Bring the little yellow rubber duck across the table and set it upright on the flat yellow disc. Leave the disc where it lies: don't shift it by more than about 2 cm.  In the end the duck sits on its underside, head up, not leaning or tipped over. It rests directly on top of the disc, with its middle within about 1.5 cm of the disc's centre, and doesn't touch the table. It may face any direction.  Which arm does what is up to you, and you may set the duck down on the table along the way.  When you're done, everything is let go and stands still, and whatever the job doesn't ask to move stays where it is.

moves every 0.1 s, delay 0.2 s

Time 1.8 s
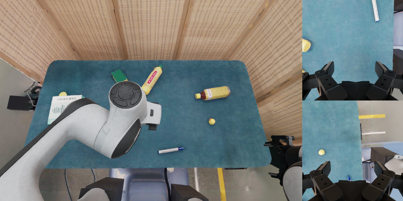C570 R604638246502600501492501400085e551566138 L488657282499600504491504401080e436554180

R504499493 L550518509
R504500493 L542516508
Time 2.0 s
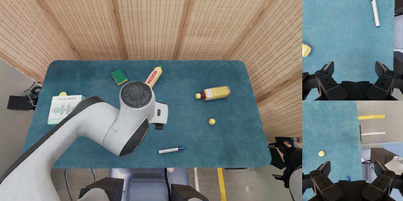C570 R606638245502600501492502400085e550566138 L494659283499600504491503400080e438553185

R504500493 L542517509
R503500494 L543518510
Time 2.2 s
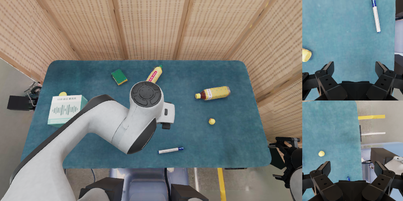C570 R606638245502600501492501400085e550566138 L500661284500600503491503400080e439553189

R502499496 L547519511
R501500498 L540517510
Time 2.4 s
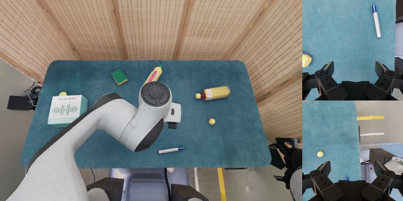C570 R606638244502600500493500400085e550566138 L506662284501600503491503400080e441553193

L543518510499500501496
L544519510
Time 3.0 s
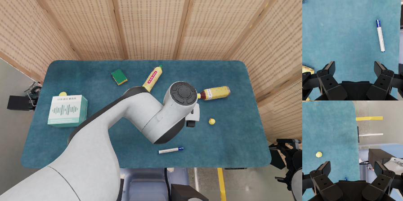C570 R607638244502600499493499400085e550566137 L523667287500600503491502400075e447555207

L549521511
L542518509
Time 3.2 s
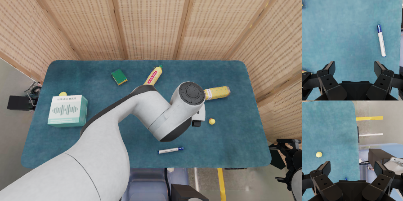C570 R607638244502600499493499400085e550566137 L528669287500600502491502400075e449557212

L543520509498499500500
L545522510
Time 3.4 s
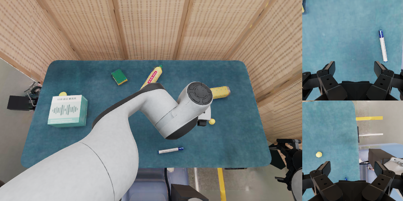C570 R607638244502600499493499400085e550566137 L534671288500600502491502400075e451559216

L548523511
L540520509
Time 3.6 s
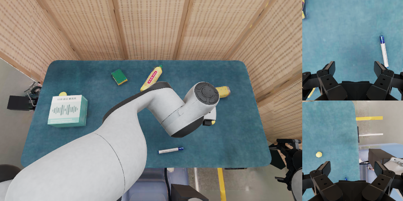C570 R607638244502600499493499400085e550566137 L539673289500600502491502400075e454561221

L540522508
L540523509
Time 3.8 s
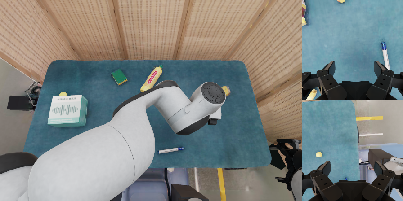C570 R607638244502600499493499400085e550566137 L546675290501600502491502400075e457563225

L544525510
L536522509
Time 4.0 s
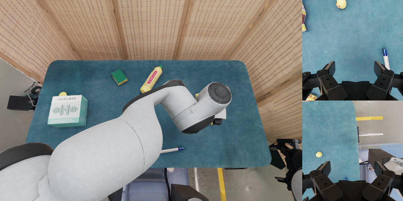C570 R607638244502600499493499400085e550566137 L551678291502600501491501400075e460566229

L538524509499499502495
L539526510499499502495
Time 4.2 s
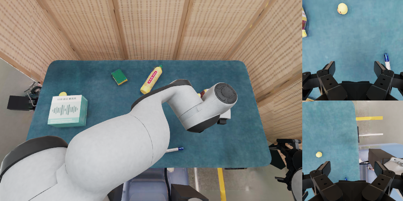C570 R607638244502600499493499400085e550566137 L557680291502600501491501400075e463570232

L543527512
L536524510
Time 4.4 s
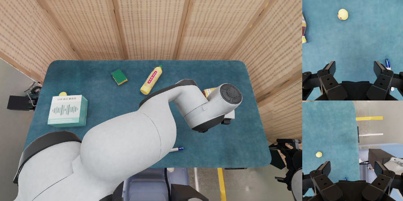C570 R607638244502600499493499400085e550566137 L562683292502600501491501400072e467573235

L538526510
L539527510
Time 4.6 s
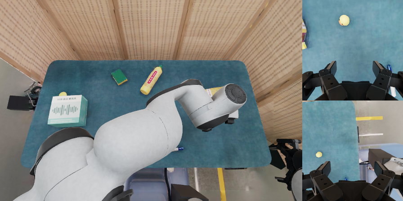C570 R607638244502600499493499400085e550566137 L567685293502600500491500400070e470577237

L541528511
L536525510
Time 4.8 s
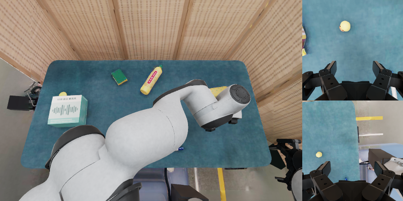C570 R607638244502600499493499400085e550566137 L572688293502600500491500400070e474582239

L533525510
L529523510
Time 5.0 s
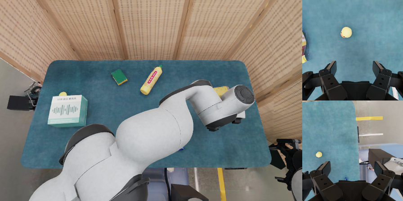C570 R607638244502600499493499400085e550566137 L578691294502600500491500400070e478586241

L525520510
L522518509
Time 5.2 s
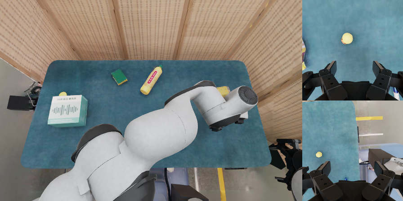C570 R607638244502600499493499400085e550566137 L582694294502600499491499400070e481591242

L519516508
L516514507
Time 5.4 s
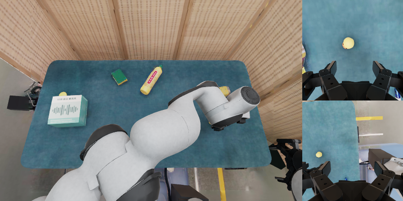C570 R607638244502600499493499400085e550566137 L585696295502600499491499400070e484595242

L513512506
L512511506
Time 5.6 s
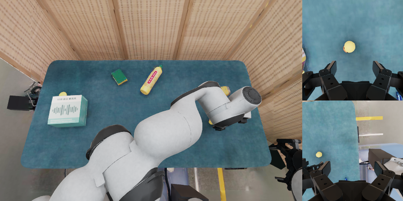C570 R607638244502600499493499400085e550566137 L588698296502600499491499400070e486598243

L511511505
L510511505
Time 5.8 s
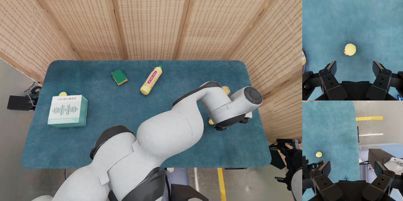C570 R607638244502600499493499400085e550566137 L590699296502600499491499400070e487600243

L508510505
L506509504
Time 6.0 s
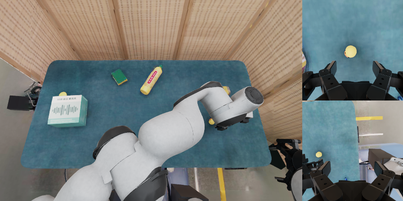C570 R607638244502600499493499400085e550566137 L591699296502600499491499400070e488602243

L503508504
L502506504
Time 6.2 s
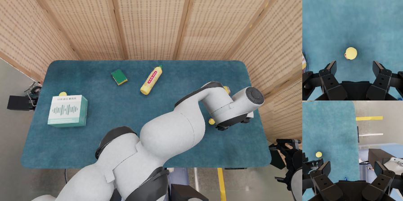C570 R607638244502600499493499400085e550566137 L592700297502600499491499400070e489603243

L501506503
L501505503
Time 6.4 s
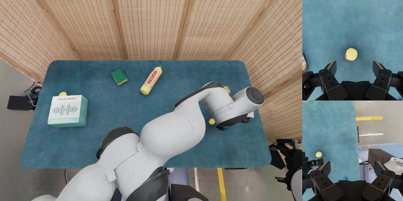C570 R607638244502600499493499400085e550566137 L592700297502600499491499400070e490604243

L501505502
L501504501
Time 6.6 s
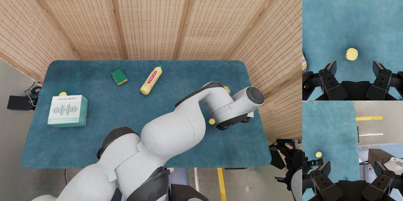C570 R607638244502600499493499400085e550566137 L592701297501600499491499400070e490605243

L501502501
hold
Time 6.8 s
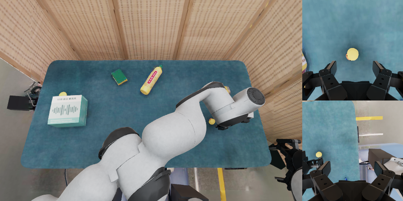C570 R607638244502600499493499400085e550566137 L592701297500600500491500400070e490606243

hold
hold
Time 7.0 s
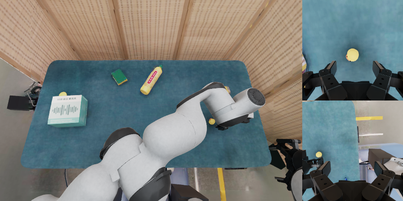C570 R607638244502600499493499400085e550566137 L593702297500600500492500400070e491606242

hold
hold
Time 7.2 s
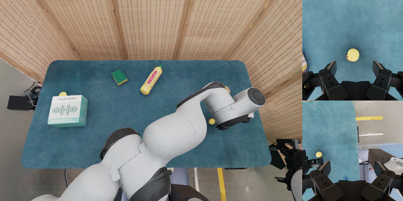C570 R607638244502600499493499400085e550566137 L593702298500600500492500400070e491607242

hold
L499512500500500500494
L500522501500500500494
L500528501500500500495
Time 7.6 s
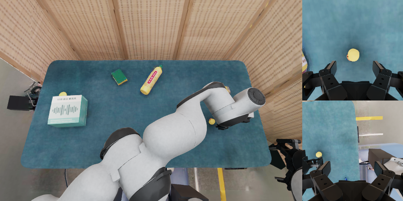C570 R607638244502600499493499400085e550566137 L593702298500600500492500400069e491607243

L503529502
L506526503
